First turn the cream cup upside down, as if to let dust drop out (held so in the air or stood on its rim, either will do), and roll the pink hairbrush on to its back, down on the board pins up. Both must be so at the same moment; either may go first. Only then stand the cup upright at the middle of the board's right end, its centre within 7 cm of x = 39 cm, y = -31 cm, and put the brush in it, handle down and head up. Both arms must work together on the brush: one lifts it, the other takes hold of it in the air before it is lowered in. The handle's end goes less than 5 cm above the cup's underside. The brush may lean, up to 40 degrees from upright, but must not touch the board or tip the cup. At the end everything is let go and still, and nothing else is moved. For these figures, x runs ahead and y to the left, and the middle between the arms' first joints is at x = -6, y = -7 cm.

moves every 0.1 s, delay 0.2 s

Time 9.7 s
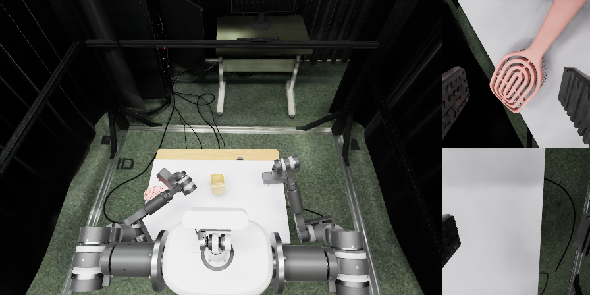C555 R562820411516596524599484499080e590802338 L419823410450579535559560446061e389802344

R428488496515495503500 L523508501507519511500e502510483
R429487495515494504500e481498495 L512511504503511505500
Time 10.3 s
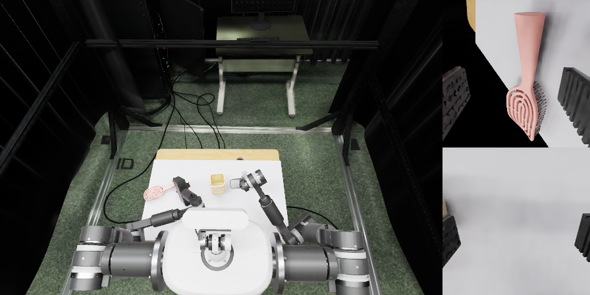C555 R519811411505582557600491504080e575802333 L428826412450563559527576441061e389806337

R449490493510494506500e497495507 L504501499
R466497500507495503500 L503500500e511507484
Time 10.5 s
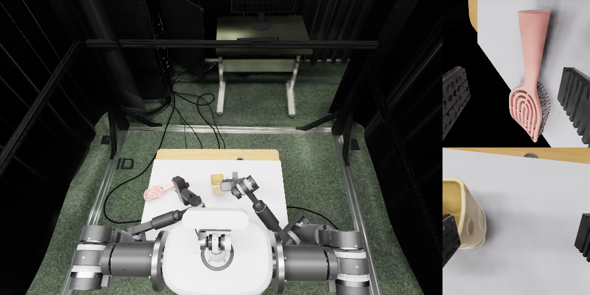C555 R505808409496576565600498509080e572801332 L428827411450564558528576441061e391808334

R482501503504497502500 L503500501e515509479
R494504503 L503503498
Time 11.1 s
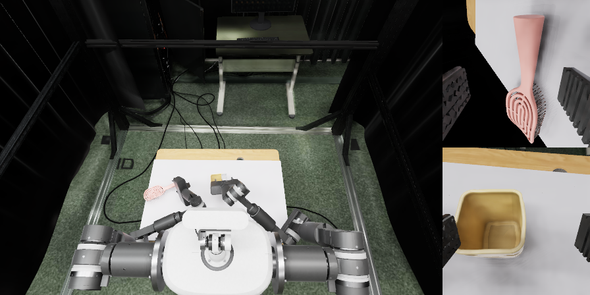C555 R497808410491571570599501512080e573800334 L429827412451564559528576441061e395810329

R498499499
R498499499
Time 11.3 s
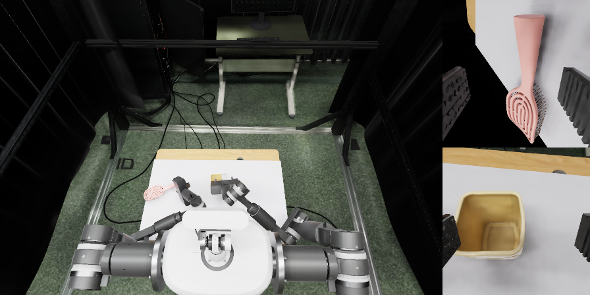C555 R497808411491571570599501512080e573800335 L429827411451565559528575441061e395810328

hold
hold
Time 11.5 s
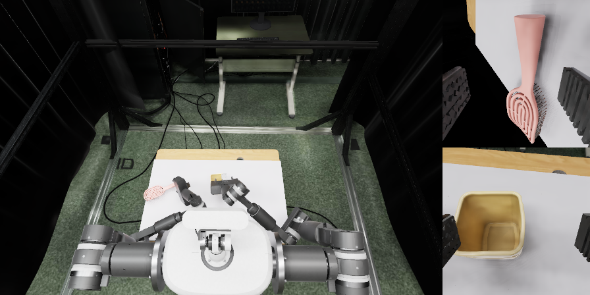C555 R497808411491571570599501512080e573800335 L429827411451564559528575441061e396810327

hold
hold
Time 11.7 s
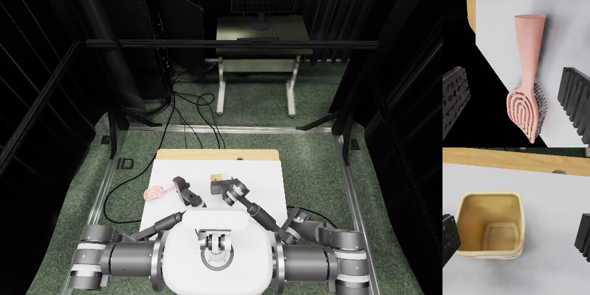C555 R497808411491571570599501512080e573800335 L429827411451564559528575441061e396810327

hold
R500503501500500500472 L499505502500500500478
R500506503500500500472 L498510505500501500478
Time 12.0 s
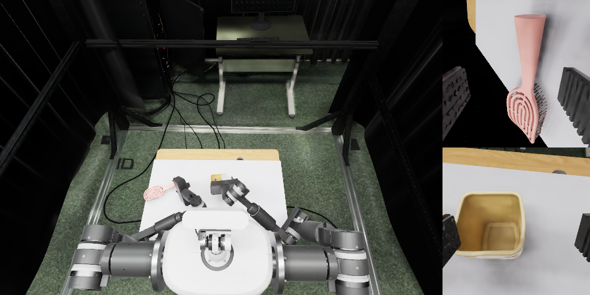C555 R497808410491571570599501512080e573800335 L429827411451564559528575441061e396810327

R501512506500500500471 L496518509500501500491e504505485
R502516508500500500481e514498510 L494524512e506506482
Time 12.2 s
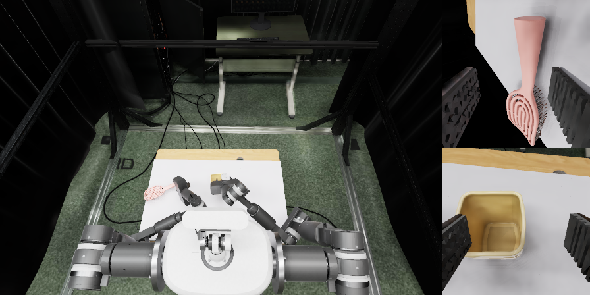C555 R496809411491571570599500513055e574800335 L429828413452564560528576441042e396811326

R503518509500499500493e515497512 L492525510
R503517511 L491520512
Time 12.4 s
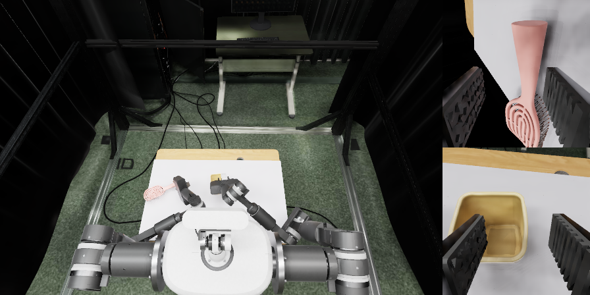C555 R496813412490571570599502512038e576800336 L427834416452564560527576441040e396812324

R502519512 L490513512
R500520512 L491508511e501501496
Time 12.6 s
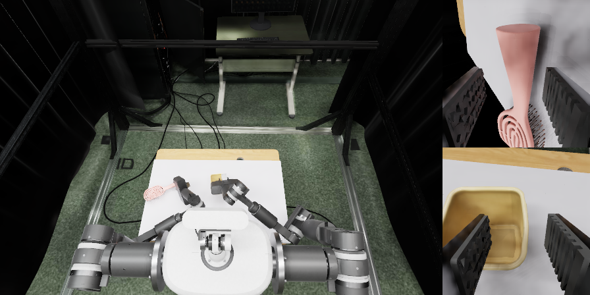C555 R497816415489570570599501514037e578800337 L427838418452565559528575440040e396812323

R500518511 L494504509e504502494
R500517511e503497506 L497503505
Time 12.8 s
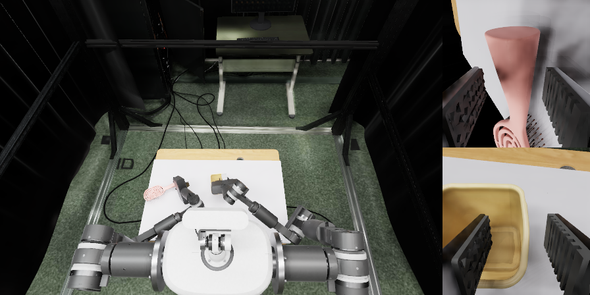C555 R496820417489570571599501514037e579800338 L424840421452564560527576440039e396812323

R500510507e503496507 L499501502500501500461
R501504504 L499500501500501500461
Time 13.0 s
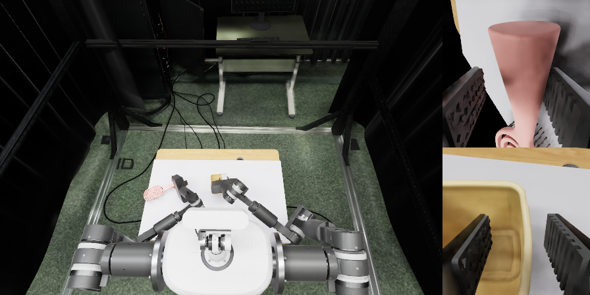C555 R496824420489571570599501514036e579800338 L424841422452565559528575440039e396812322

R500501501500500499463 L499500500500500500474
R500500500500500500463 L500499500500500500474
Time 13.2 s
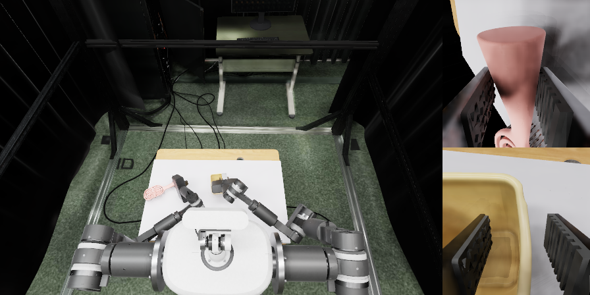C555 R496825420490570570599501514036e580799339 L424841422452565560527575440027e396812322

R500499500500500500481 L500490500500500500474
R501499500500500500494 L500482500e506500500
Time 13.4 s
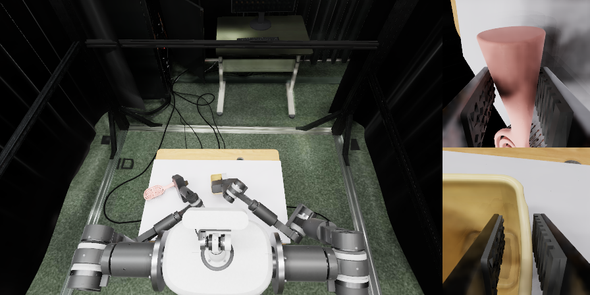C555 R496825421490571570599500514007e580799339 L424841422452565560527575440027e396812322

R500490500500500500494 L500482500e507500500
R500481500500500500494 L501484500
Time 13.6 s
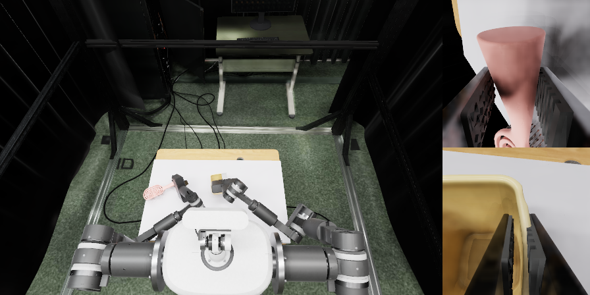C555 R496825420490571570599500514007e580799339 L423838422452565560526575440027e397812322

R500477501 L501491501
R499476501e498491514 L501497501
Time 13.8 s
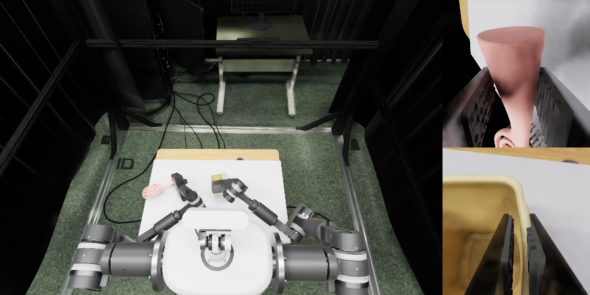C555 R497822420491571570599499514007e580798340 L423835421452565559527575440027e398812322

R499485501e500492513
R499493502
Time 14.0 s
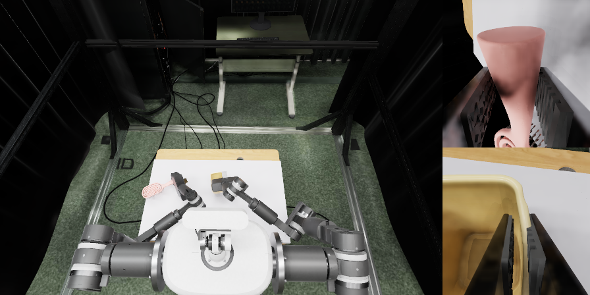C555 R497818420491571569599500513007e579797342 L424834422452565560527575440027e398812323

R500498501
hold
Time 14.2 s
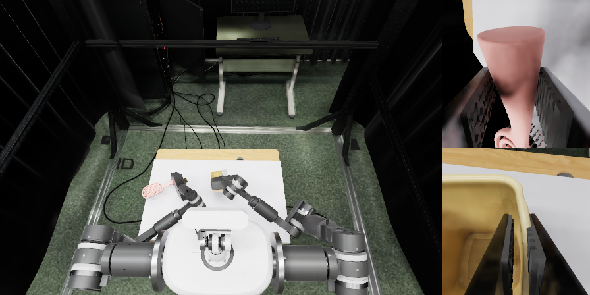C555 R497816421490571570599500514007e579796344 L424834422452565560527575440027e398812323

hold
hold
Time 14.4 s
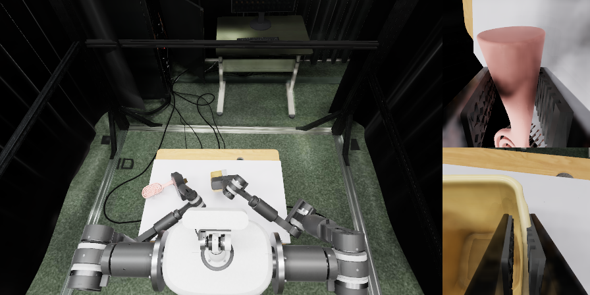C555 R497816421490571570599500514007e579796344 L424834422452565560527575440027e398812323

R502494501503498495494 L501496499496497496490
R505489503506496489494 L501492499491494491490
R508481505511493481494 L504486500486488482490
R510475506515491475494 L505483499481484476490
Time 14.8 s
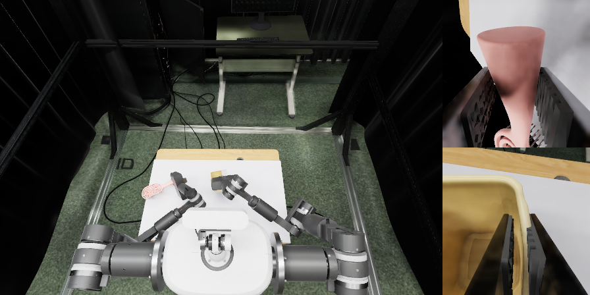C555 R498814421494569572598491516007e580794346 L423832421454571553534569436027e402811325

R509473507516490472494 L509484499481483472490e525478539
R509473507515490471494 L511485500483482470490e514477540
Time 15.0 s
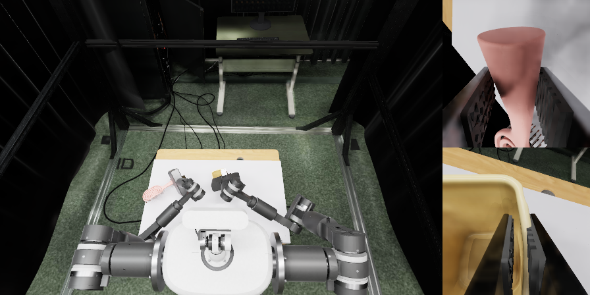C555 R501809422501561579593471521007e580791350 L424830420462586535552551432027e409807331

R510473508516492471494 L507487502485482471490
R510474508516492470494 L508490502486482470490
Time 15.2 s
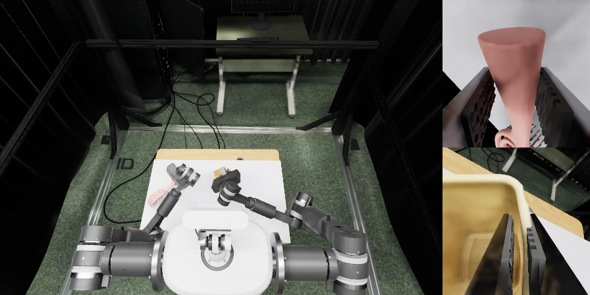C555 R503803424508551586582448523007e580787355 L426828418479596518570527434027e414803338

R509476506515492469494 L510493501487482468490e502487518
R510476506516494470494 L510494500488482468490e492492513
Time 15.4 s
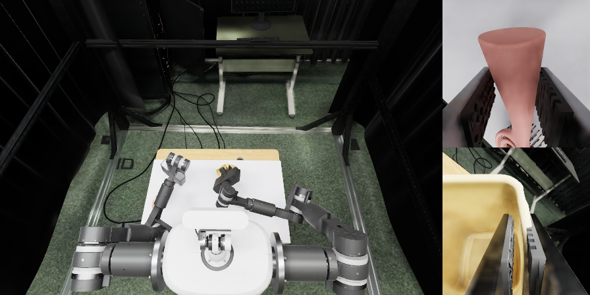C555 R505798425513538592567428521007e581783360 L428826418500600505582503443027e417799342

R509477506516495469494 L507495502490483468490
R509477506515495469494 L507498502492482467490
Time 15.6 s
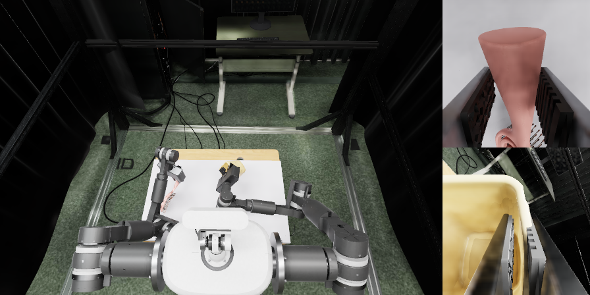C555 R508793427515524596547413514007e582779363 L432825418526597497586476455027e417797345

R509477506515496469494 L508500501493482466490e492506490
R510478506516497469494 L508502501494483465490e486512484
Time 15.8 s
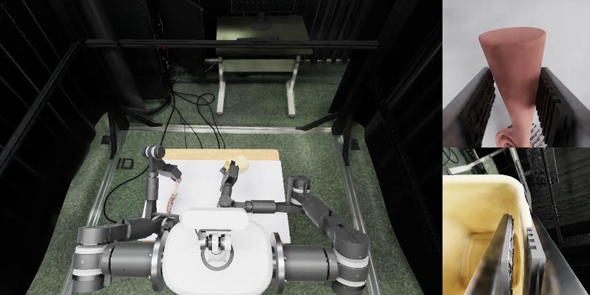C555 R510788428516509598524403505007e583775367 L433825418549587496582452469027e417797345

R509479505517498469494 L503507500496484466490
R509480504517499469494e511486511 L502510500496483466490
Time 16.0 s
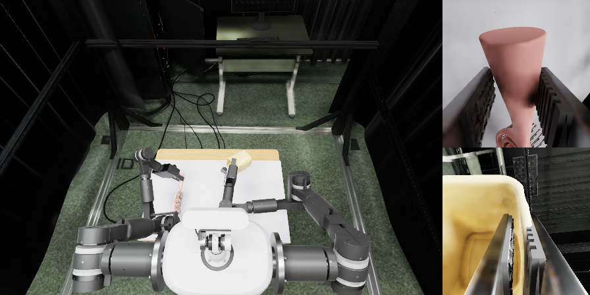C555 R511783429513495599501400494007e584770371 L437824419571570500569430480027e416798342

R509481505517500470494e512487510 L503514500498486472490e493514475
R510484505517501470494 L502517500499489478490e487515475
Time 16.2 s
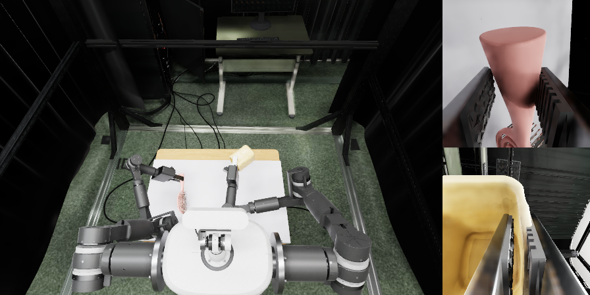C555 R513778429509479597478404481007e587767373 L437826419586550508550414490027e415801338

R510483504518502470494 L499519496498495488490
R509483504519503471494 L498516497498498497490
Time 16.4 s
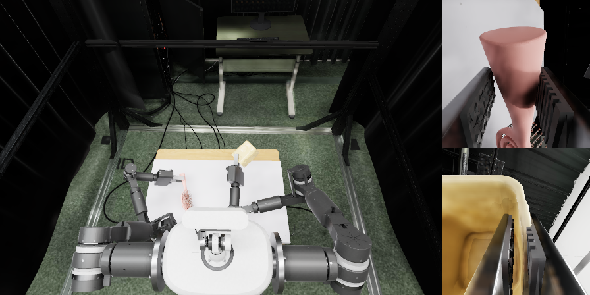C555 R515775430503465594457415470007e589763375 L439828420593533516535407493027e414803334

R508485503519503471494 L499508500
R509486503520503471494 L500504500e484507491
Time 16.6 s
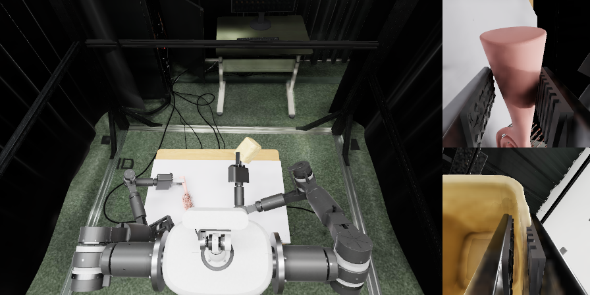C555 R517771431496453588439432460007e591759378 L439832419594531517532405495027e413804332

R509487503521504472494e517483508 L500502500500500500530e481508489
R509489503521504472494e517484507 L498504496500501501530
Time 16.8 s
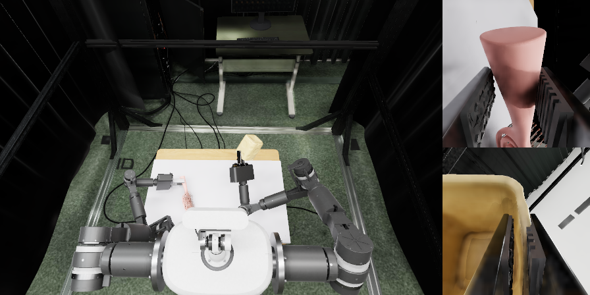C555 R518768431486442580425453453007e594755380 L439832420594530518531405495027e411805331

R509493503518504478494 L499501499500500500521
R507495502515503483494
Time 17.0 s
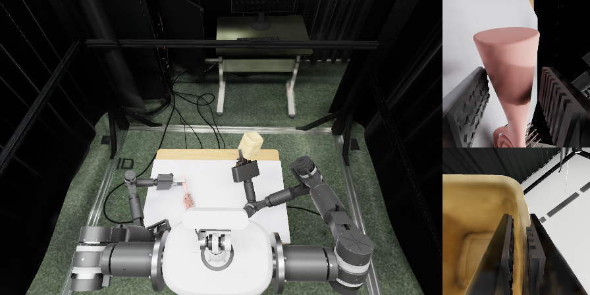C555 R520765432475434571416478450007e597752382 L439833419594531517532405495055e408806330

R504498501508502491494 L496500499e484505493
R502499501502501497494 L493499498e479506492
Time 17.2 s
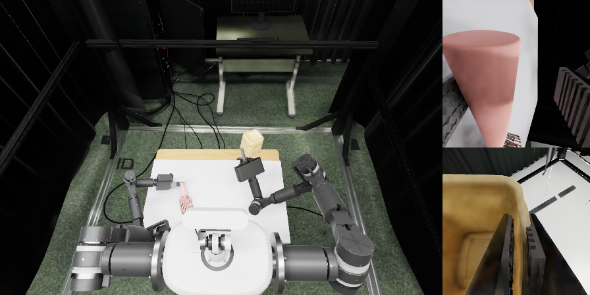C555 R521764432467431564413495450007e599749383 L438833419594531518532405495056e407806329

L489498495496504506500
L488492496493507510500
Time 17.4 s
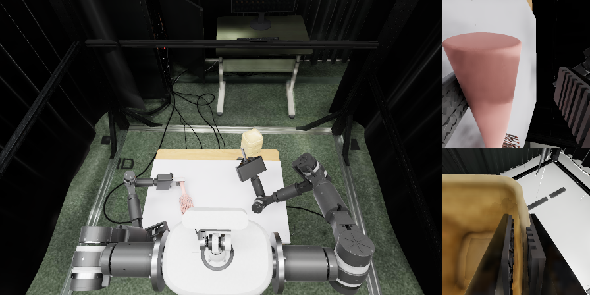C555 R522764432466430563413499451007e600748383 L437832419594530518532405495056e404807328

L497485500489511520500
L506483502486513528500e483483539
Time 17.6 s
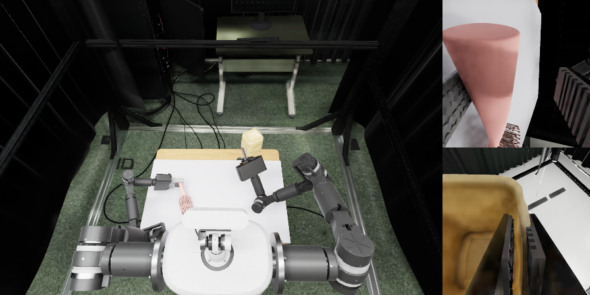C555 R522764432465430563413499451007e600748383 L435831418592537511538407499056e400806331

L511481504489511532500e488481540
L510483504491509535500
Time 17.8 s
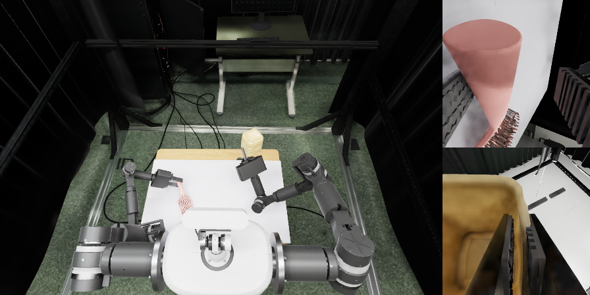C555 R522764432465430563413499451007e600748383 L436828417583556497556418505056e397803338

L511484504496504536500
L513484505500501536500
